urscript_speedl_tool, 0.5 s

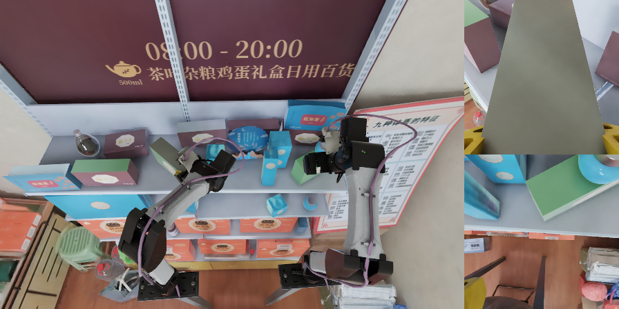R 282 679 418, -4 89 45, 100 0 8, 94. L -187 769 467, -68 44 59, 65 -2 76, 53. Camera 1244, -2 83 56, 100 2 0

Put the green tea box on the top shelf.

speedl(in_tool([0.000, 0.000, 0.000, 0.00, 0.00, 0.00]), a=5) # right
rq_move(0) # right
speedl(in_tool([-0.010, 0.049, 0.093, 0.20, 0.00, -0.10]), a=5) # left
rq_move(156) # left
